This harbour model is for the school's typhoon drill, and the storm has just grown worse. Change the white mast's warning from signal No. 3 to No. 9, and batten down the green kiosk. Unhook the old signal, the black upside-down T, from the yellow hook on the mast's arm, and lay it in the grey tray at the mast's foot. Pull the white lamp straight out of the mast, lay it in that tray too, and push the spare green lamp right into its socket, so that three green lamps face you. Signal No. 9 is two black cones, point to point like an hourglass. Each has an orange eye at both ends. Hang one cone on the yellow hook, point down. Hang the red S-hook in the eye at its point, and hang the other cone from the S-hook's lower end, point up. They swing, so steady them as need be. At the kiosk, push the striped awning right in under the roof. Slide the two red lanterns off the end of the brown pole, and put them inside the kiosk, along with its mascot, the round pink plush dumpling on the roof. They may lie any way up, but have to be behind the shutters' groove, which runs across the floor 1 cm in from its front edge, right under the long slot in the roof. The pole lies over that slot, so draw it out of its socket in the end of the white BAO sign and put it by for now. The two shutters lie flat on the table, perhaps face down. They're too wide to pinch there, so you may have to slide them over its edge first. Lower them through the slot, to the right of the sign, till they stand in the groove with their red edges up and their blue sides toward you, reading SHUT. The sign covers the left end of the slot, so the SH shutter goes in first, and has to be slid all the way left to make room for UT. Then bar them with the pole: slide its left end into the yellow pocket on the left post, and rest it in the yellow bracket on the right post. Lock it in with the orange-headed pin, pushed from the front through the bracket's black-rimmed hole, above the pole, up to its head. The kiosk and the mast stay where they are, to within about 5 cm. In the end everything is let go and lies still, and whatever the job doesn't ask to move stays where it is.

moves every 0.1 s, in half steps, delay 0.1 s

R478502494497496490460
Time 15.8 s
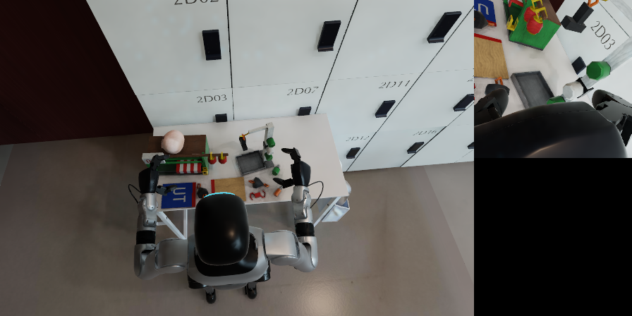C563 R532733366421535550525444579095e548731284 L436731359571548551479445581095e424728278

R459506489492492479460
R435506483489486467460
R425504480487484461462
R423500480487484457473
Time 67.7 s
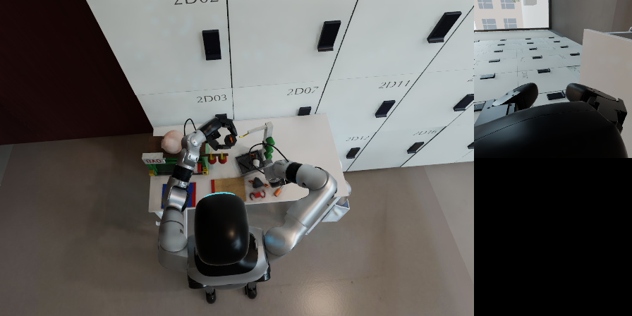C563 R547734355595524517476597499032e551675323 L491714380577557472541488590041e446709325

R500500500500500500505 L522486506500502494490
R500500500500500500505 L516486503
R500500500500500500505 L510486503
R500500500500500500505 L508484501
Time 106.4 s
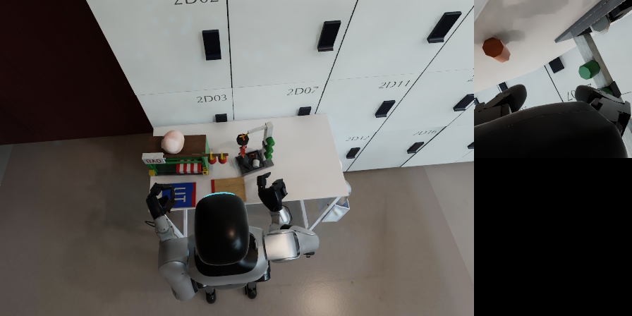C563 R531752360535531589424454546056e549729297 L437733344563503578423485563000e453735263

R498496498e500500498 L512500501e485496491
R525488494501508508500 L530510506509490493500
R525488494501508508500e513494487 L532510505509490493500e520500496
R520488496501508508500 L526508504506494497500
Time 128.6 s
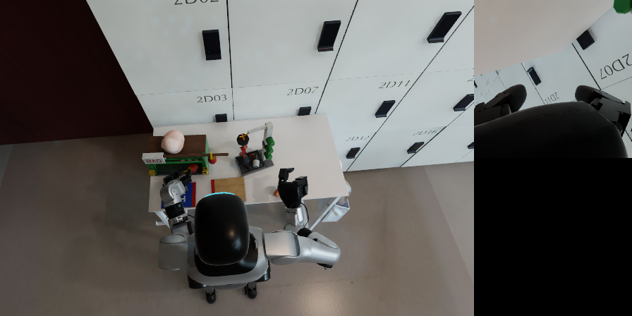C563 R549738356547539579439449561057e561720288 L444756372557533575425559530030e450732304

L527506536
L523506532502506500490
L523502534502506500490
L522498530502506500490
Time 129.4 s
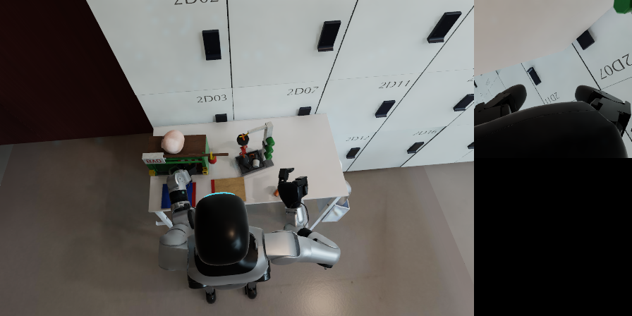C563 R549738356547539579439449561057e561720288 L447759382557534575426560529030e451727312

L516494521504506502490
L516494521504506502490
L516494521504506500490
L514494519504506500490
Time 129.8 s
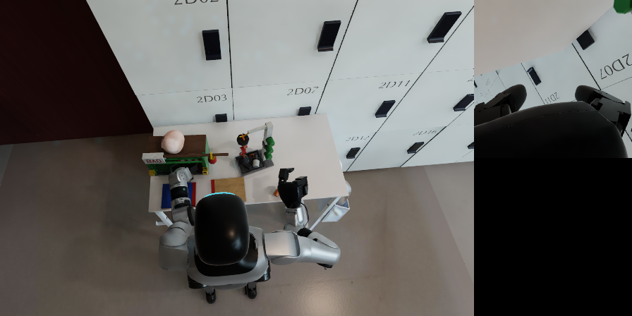C563 R549738356547539579439449561057e561720288 L448760384557534575426560530030e450725314

L513492515502506500490
L511490511
L511490507504504502518
L509490507504504502518
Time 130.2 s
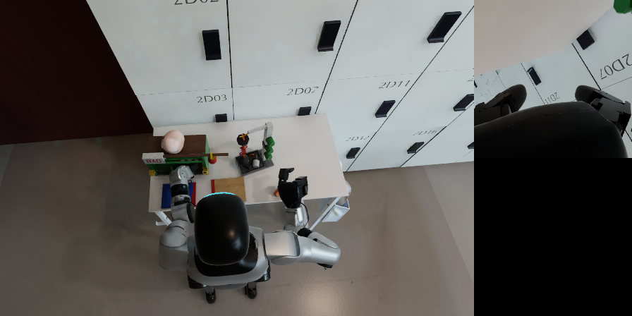C563 R549738356547539579439449561057e561720288 L448760385558534574426560530030e450724316

L511490507504504502514
L510494503502504500509
L508496503502504500507
L506496502502504500506
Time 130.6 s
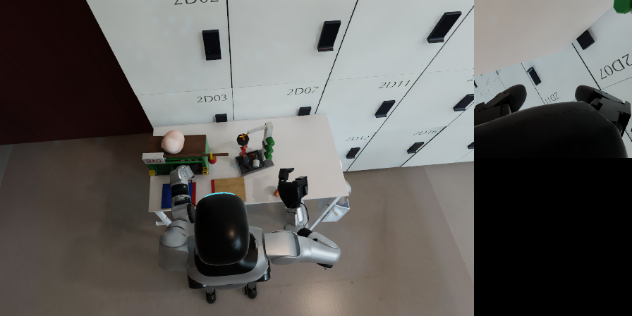C563 R549738356547539579439449561057e561720288 L449759386558534574426559531036e450724316

L504498502500502500505
L502498500500500500505
L500500500500500498505
L500500500500500498505
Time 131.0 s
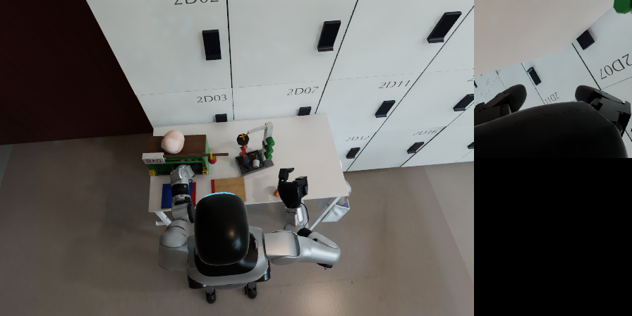C563 R549738356547539579439449561057e561720288 L449759386559533574426559532037e450724316

L500502498500500500505
L498502498500500500505
L500500500500500500505
hold
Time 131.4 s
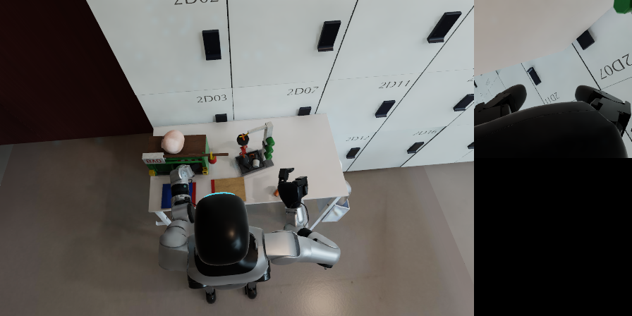C563 R549738356547539579439449561057e561720288 L449759386559533574426559532037e450724316

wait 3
L495500492
L489498483
L486492477
L484488477
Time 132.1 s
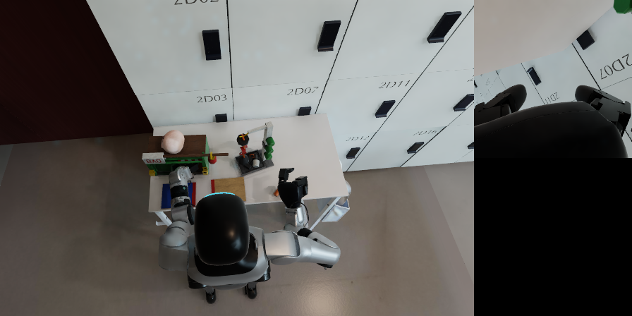C563 R549738356547539579439449561057e561720288 L448759384559534574426559532037e450725314

L484488477
L482490474
L473488460
L464484447
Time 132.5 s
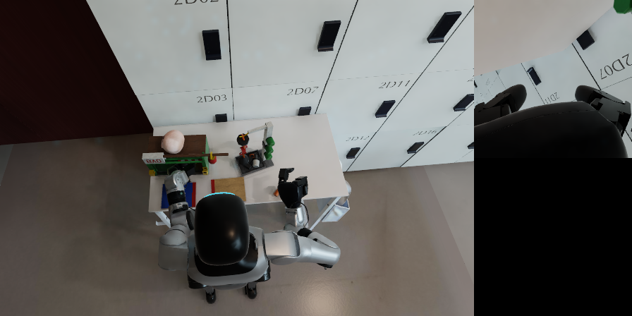C563 R549738356547539579439449561057e561720288 L444758378558534574426559531038e448729309

L465478443506508504509
L470474445509518509509
L478472450511528517508
L488468455512536519507
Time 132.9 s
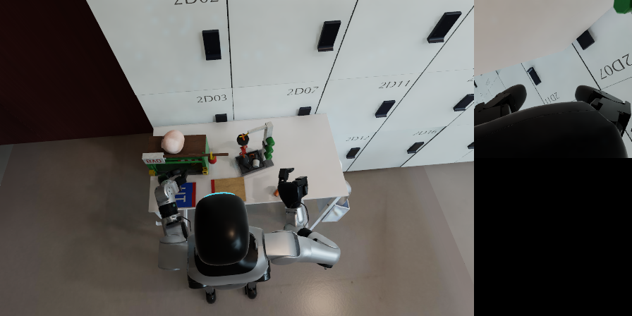C563 R549738356547539579439449561057e561720288 L437755368562535570425554539041e442732300

L495464461512538519506
L501460464512538519506
L505456468512538519505
L505454468510538521505
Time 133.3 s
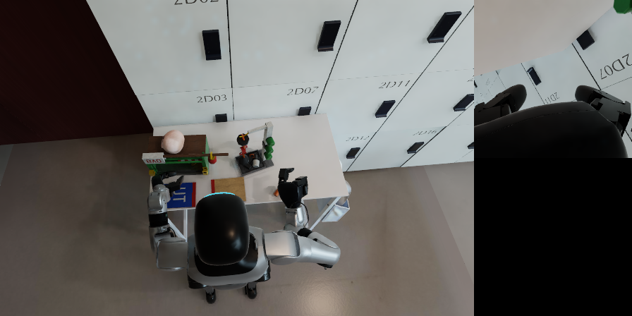C563 R549738356547539579439449561057e561720288 L437748362573539556432540561042e432730294

L508448473510536523505
L510446475510536523505
L514444479508534523505
L517444483506532525505
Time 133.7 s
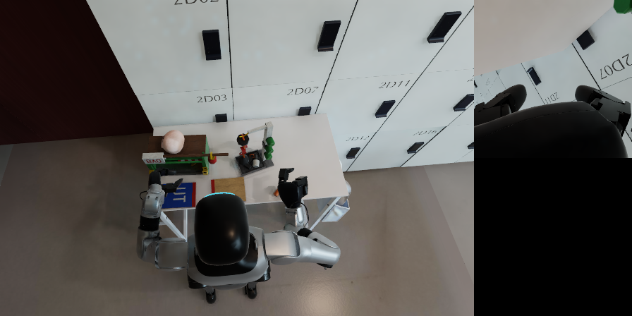C563 R549738356547539579439449561057e561720288 L439738357578548540443527578042e423725292

L524442496504532524500
L528440504504530526500e469442540
L537446519504530528500
L544454528502528530500
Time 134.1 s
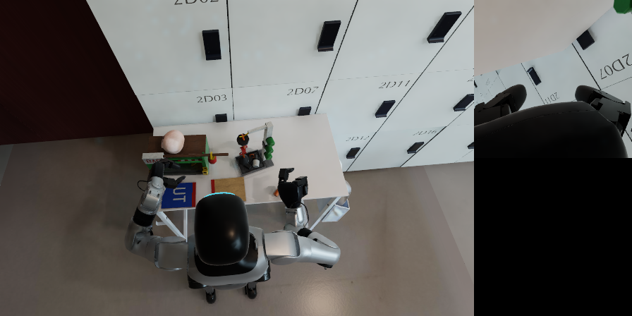C563 R549738356547539579439449561057e561720288 L446727358577559524459515590043e418715299

L547464540500524530500
L543474544497518532500
L523488532496510524500
L523492536500508526500
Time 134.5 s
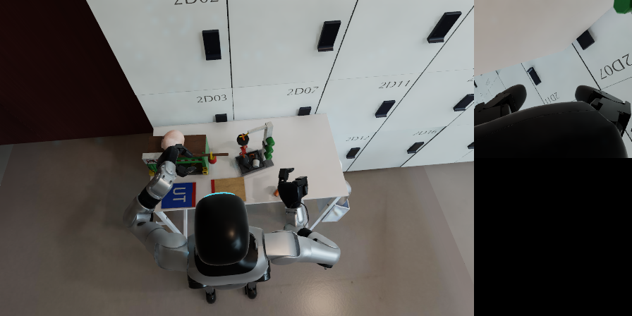C563 R549738356547539579439449561057e561720288 L457721365568573512474509596043e420705312

L530488545502512530500
L519486538504506522500
L515498533502506524500
L519500534504508526500e530456531
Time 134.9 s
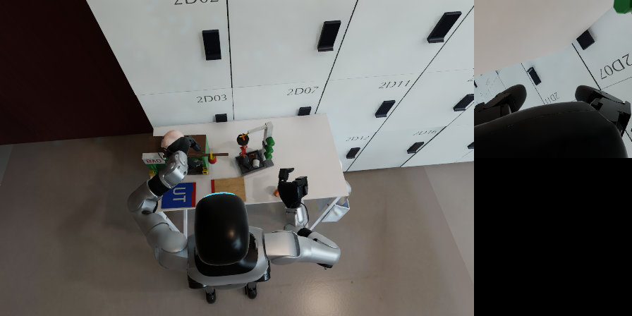C563 R549738356547539579439449561057e561720288 L463721369556583505481507598043e425697320

L517492532504508520500e524458526
L512506523502506520500
L514510521502506522500
L516502525506506523500
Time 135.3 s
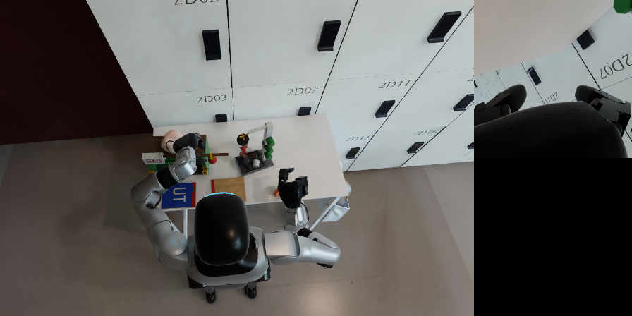C563 R549738356547539579439449561057e561720288 L467723372542591500489505599043e430692324

L508500525508502519500
L502500520509500515500
L505498518509502513500
L505494518509502513500
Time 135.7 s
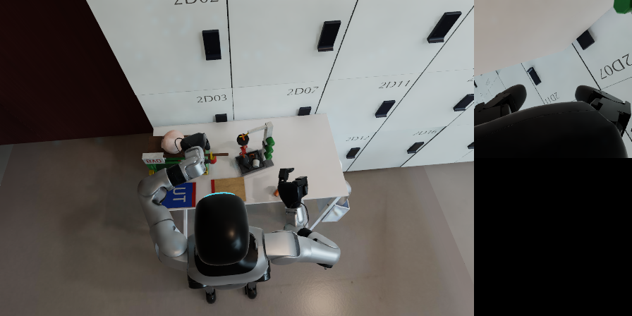C563 R549738356547539579439449561057e561720288 L469726373531595499493503600043e434691326

L505494518509502513500
L505492518509500511500
L503488516508498505500
L501484516508496501500e506486502
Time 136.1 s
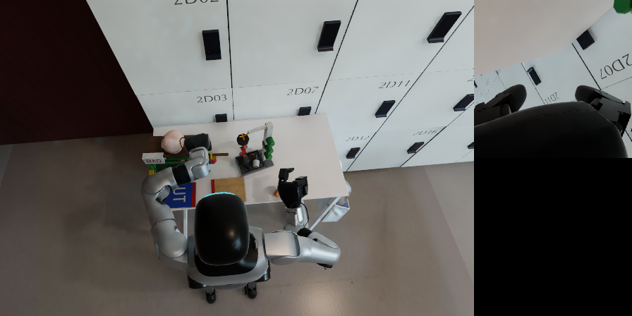C563 R549738356547539579439449561057e561720288 L470728374523597499496502600043e437690327

L499480516508496497500e502486500
L501484512506498495500
L499484512506496495500
L499482512506496497500
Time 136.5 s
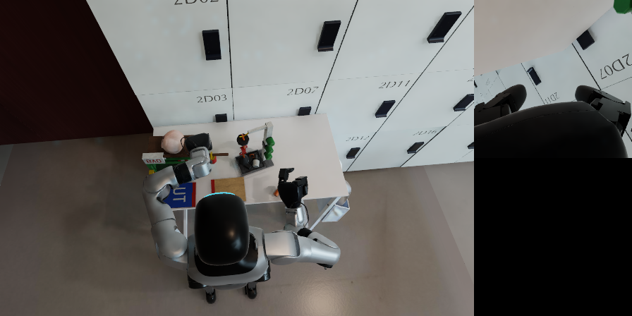C563 R549738356547539579439449561057e561720288 L470728374522597500496501600043e437689328

L499484512506496497500
L499488508
L502490506
L502496502
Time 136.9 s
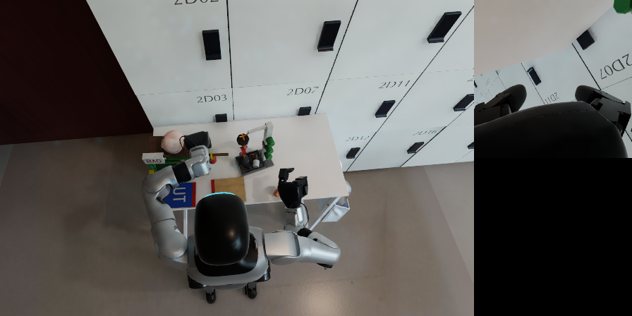C563 R549738356547539579439449561057e561720288 L470726375524597502494499600043e437689328

hold
hold
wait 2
L502512500
L506520502
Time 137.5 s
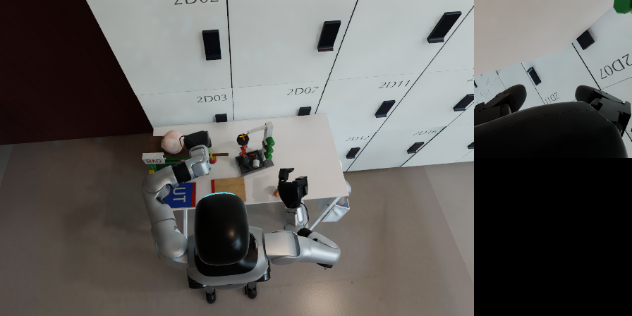C563 R549738356547539579439449561057e561720288 L470726376524597503494498600043e437689328

L506526502498500500500
L504520500
L500520500
L500522498
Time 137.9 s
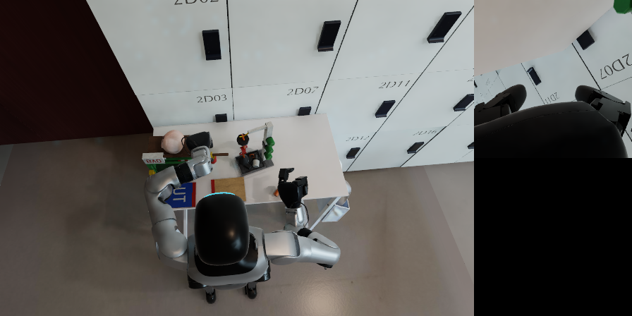C563 R549738356547539579439449561057e561720288 L471729376524597503494498600043e438691328

L502524498
L502524498
L502524498
L502518496
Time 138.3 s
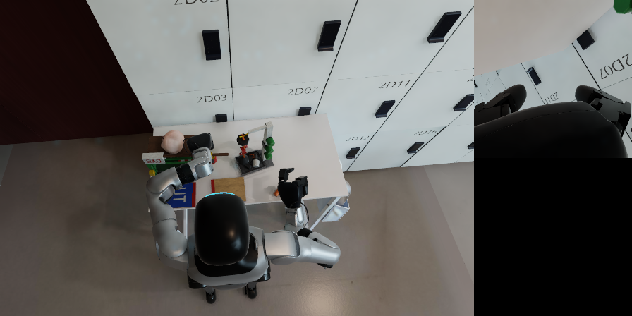C563 R549738356547539579439449561057e561720288 L472732377524597503494498600043e439693328

L500512496498500502460
L498510496498500500460e502494500
L498510498498500500469
L498512494494500500483
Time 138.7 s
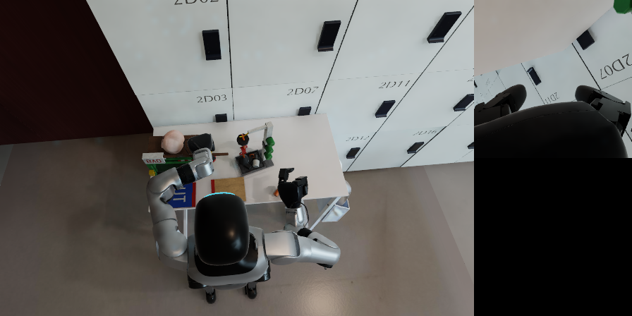C563 R549738356547539579439449561057e561720288 L472732377524597505494497600022e439693328

L498512494494500502483
L499512492494500502483
L498510494
L498510494
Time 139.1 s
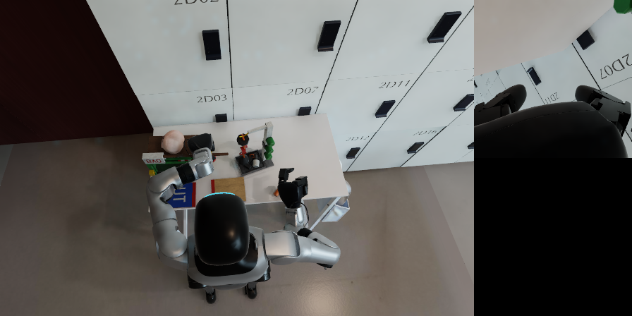C563 R549738356547539579439449561057e561720288 L472732377524597505494497600021e439692328

L498508494
L498508496
L498508496
L498508494
L498508494
L498508496
L498508496
L498508496
L498508496
L498508494
L498508494
L498508496496498500532
L498508496496498500532
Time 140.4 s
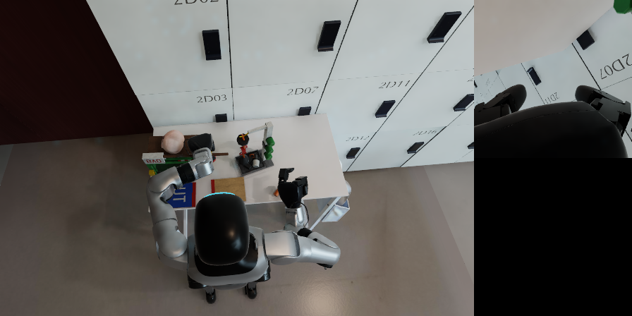C563 R549738356547539579439449561057e561720288 L472732377524597504494497600022e439692328

L498508496496500500523
L498500500500500500516
L502496502502500500511
L500496502502500500509
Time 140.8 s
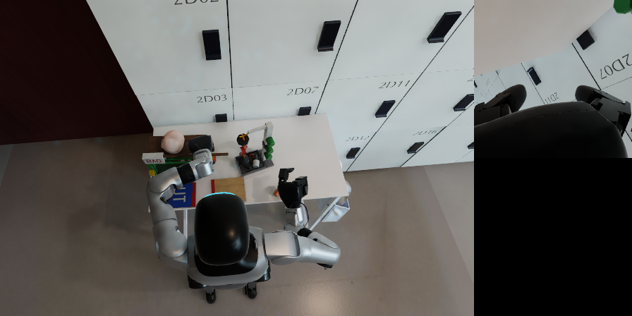C563 R549738356547539579439449561057e561720288 L472734376524597501494500600040e439692328

L500496502502500500507
L502496502502500498506
L500496502502500498505
L500498502502500498505
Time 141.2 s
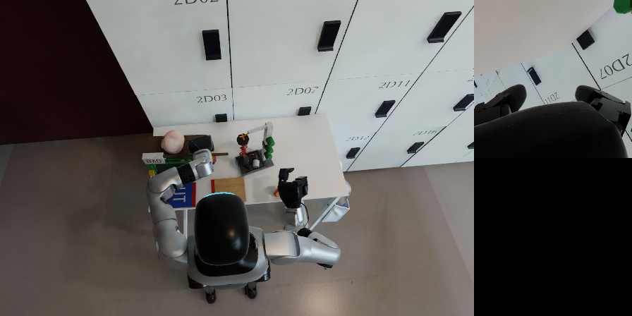C563 R549738356547539579439449561057e561720288 L472734376524597502493499600042e439692328

L494478503500500500505
L490460505500500500505
L483442507500500498505
L484440505502500494505
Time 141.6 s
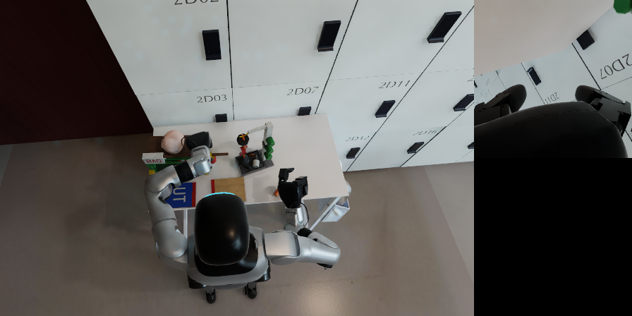C563 R549738356547539579439449561057e561720288 L470727378525597504492498600042e437689327

L482446501509498483505
L482454495516498471505
L481458490523498464500
L481460486525498460500
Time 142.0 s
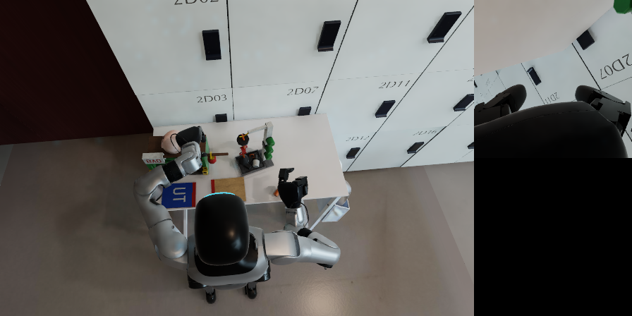C563 R549738356547539579439449561057e561720288 L464719377537592512488492599043e430687323

L481466484527498460500
L479468482529498460500
L476472480529500460500
L472474478529500460500
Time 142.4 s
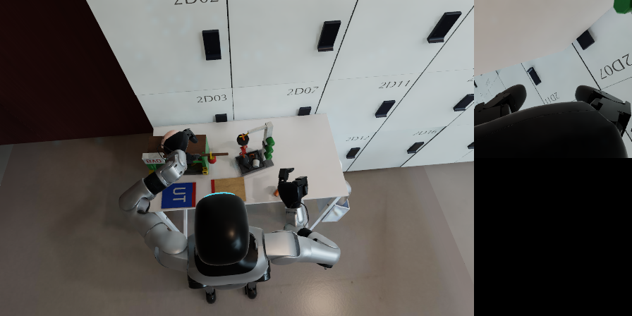C563 R549738356547539579439449561057e561720288 L458716374556579526481482596043e419694314

L470480473531500460500
L466484469531498460500
L461490463532498458500
L457492456532500458500
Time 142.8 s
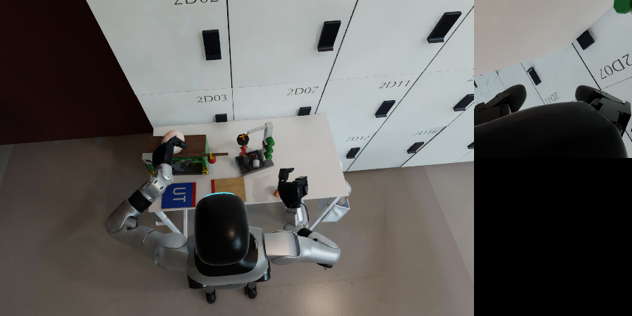C563 R549738356547539579439449561057e561720288 L449718368570560538471474592043e411698300

L476484472526502472500
L476484472526500476500
L463500463526498476500
L461508461520498478500
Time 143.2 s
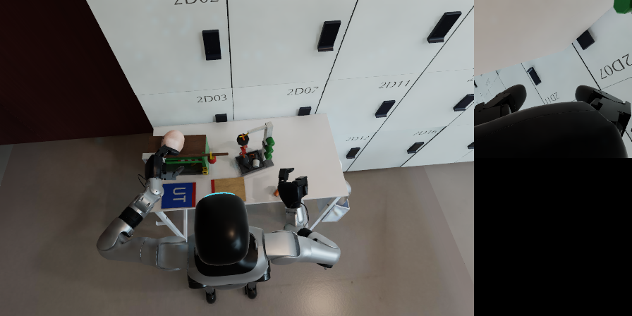C563 R549738356547539579439449561057e561720288 L441721360578542546464470588043e408700287

L461500463526498476500
L457506458524498476500
L457514458520498478500
L459514461522498478500
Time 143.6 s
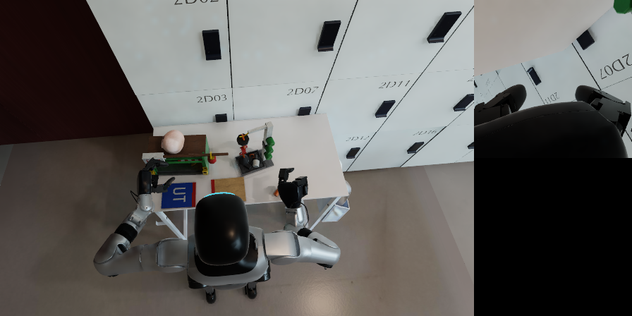C563 R549738356547539579439449561057e561720288 L433723353581524553456466583043e408703278

L459518461522496476500
L461522461518496479500
L474512474511498487500
L480512476509500491500
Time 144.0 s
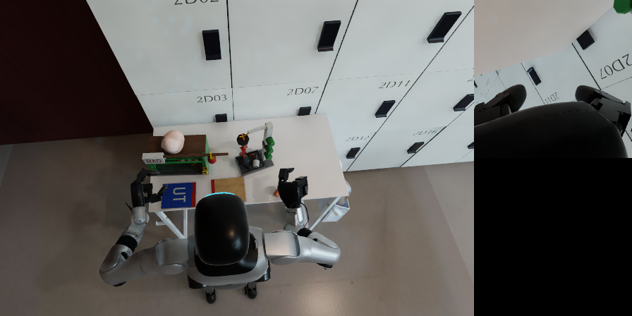C563 R549738356547539579439449561057e561720288 L427727348582508557450463578043e410708274

L482514478507500489500
L480518476507498489500
L482516480505498488500
L483512483505496490500
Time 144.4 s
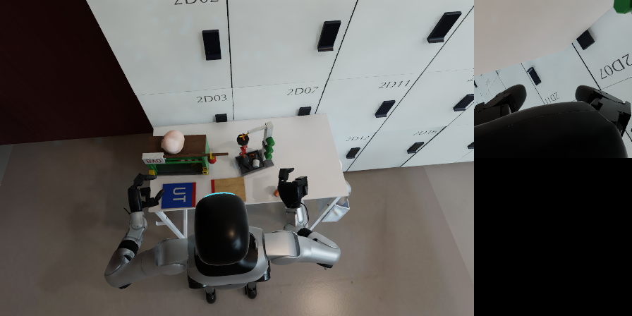C563 R549738356547539579439449561057e561720288 L425729345582500557448461576043e412712272

L483512483503496490500
L485510483503498492500
L485512483503498492500
L487512485501498492500
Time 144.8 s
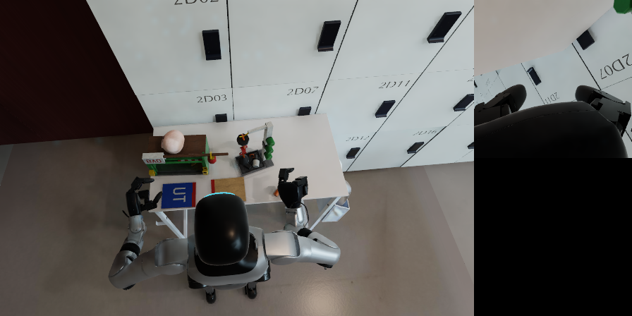C563 R549738356547539579439449561057e561720288 L423730343582496557446461575043e414715272

L491508489500498494500
L495504492
L497504494
L498502494
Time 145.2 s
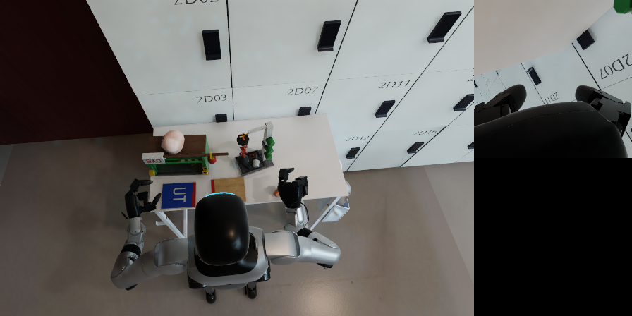C563 R549738356547539579439449561057e561720288 L422731342582494557445461574043e414716272

L497502494
L498502494
L498502496
hold
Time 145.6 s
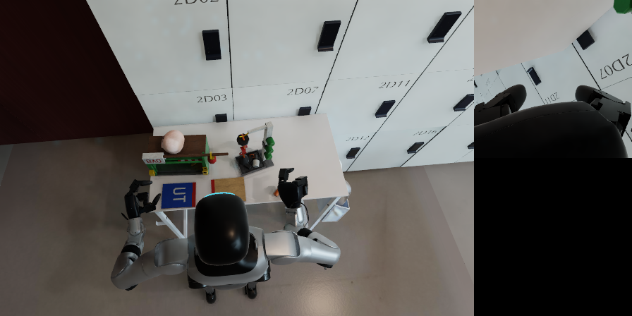C563 R549738356547539579439449561057e561720288 L421731342581493558444462574043e415716271

hold
hold
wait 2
L521486514493502509496
L540470527486504521500
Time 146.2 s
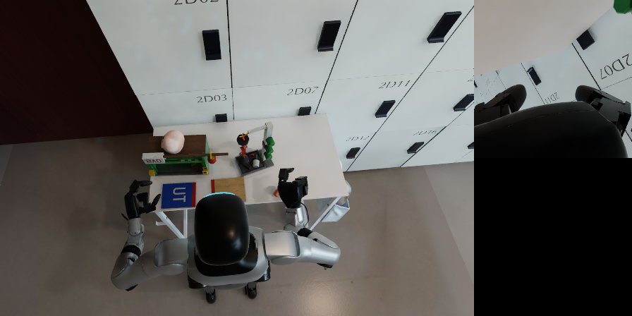C563 R549738356547539579439449561057e561720288 L421730342580494559443462573043e413713272

L561464537479506530500
L567468542477506530500
L557476535482506525500
L553476536482504527500
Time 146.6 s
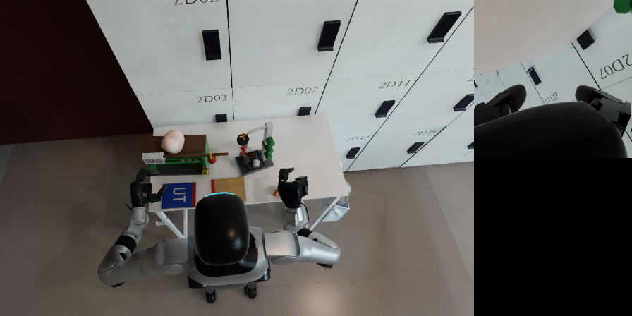C563 R549738356547539579439449561057e561720288 L431723349582514555453462580043e409704275

L555476541479504530500
L545480534482502527500
L543488534478502528500
L547486540475502532500
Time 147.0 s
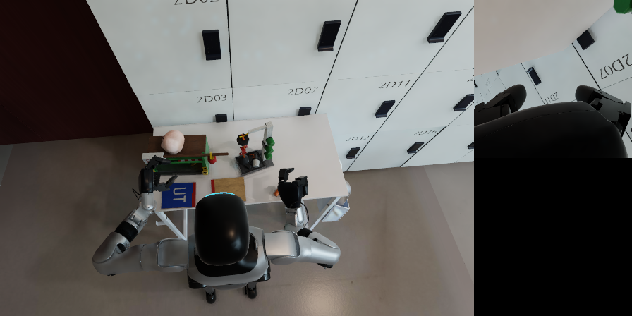C563 R549738356547539579439449561057e561720288 L440718356580532550462463585043e407699282

L536490531480500526500
L534502529476500528500
L541498535475500534500
L551492542473504540500
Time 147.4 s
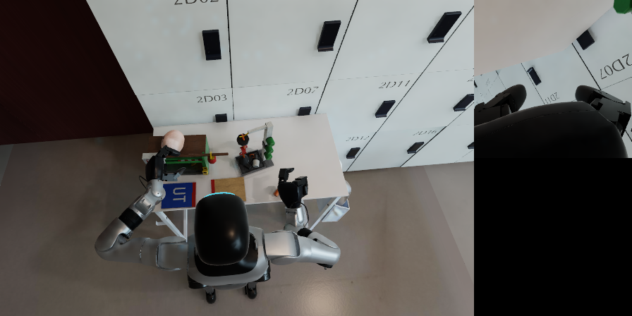C563 R549738356547539579439449561057e561720288 L449713364575550544470467589043e409698294

L545506536468502544500
L539514533468500544500
L533516533470498544500
L528522530470500544500
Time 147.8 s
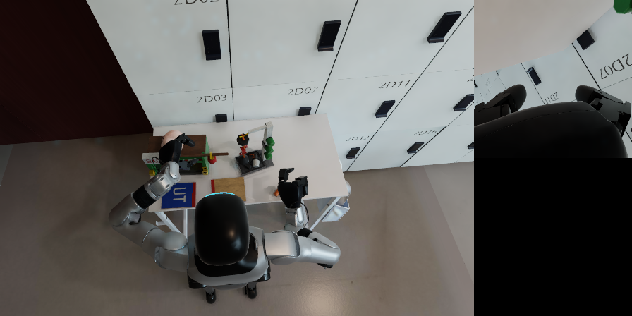C563 R549738356547539579439449561057e561720288 L460713370562573529482477596043e417695311

L526524530472500544500
L520530530478500544500
L512530527483500541500
L506524523487498533500
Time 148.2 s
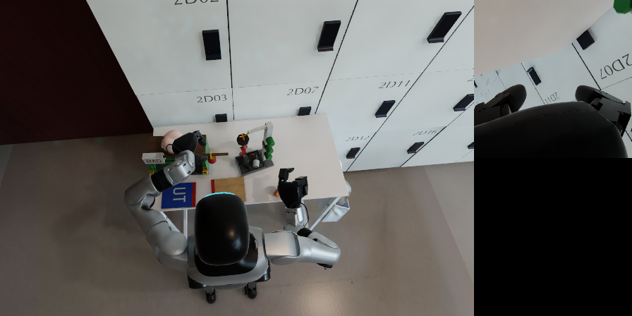C563 R549738356547539579439449561057e561720288 L467719373544589512490491599043e427690322

L503516518494498526500
L501510516496500520500
L501504514499500516500
L503500516501502514500
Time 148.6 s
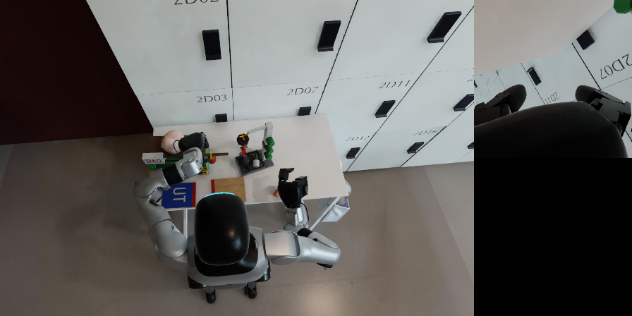C563 R549738356547539579439449561057e561720288 L468724374533594505492498600043e432688325

L505500514503502514500
L505498516503502514500
L507498517503502514500e525478510
L501492516505500510500
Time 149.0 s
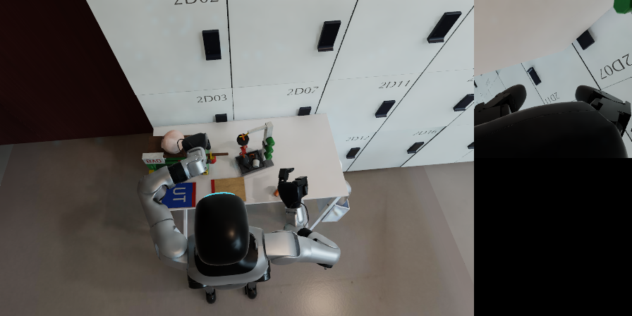C563 R549738356547539579439449561057e561720288 L470727375527596502494500600043e435687327

L499492510503500506500
L499490508506500504500
L499484512508500505500
L501482512508500503500
